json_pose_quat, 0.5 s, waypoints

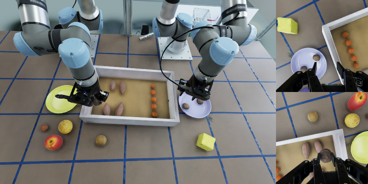R 536 -138 146, 0 0 -100, -23 -97 0, 37. L 513 307 159, 0 0 -100, -42 -91 0, 59. Camera 813 20 708, -50 6 -86, 2 100 6
{"right": {"position": [0.536, -0.138, 0.146], "rotation": [0.002, 0.993, -0.117, 0.000], "gripper": 0.037}, "left": {"position": [0.513, 0.307, 0.159], "rotation": [0.000, -0.976, 0.216, 0.002], "gripper": 0.059}}

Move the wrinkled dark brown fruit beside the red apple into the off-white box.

{"right": {"position": [0.445, -0.096, 0.044], "rotation": [0.001, 1.000, -0.025, -0.003], "gripper": 0.036}, "left": {"position": [0.468, 0.461, 0.090], "rotation": [0.002, -0.839, 0.543, -0.002], "gripper": 0.060}}
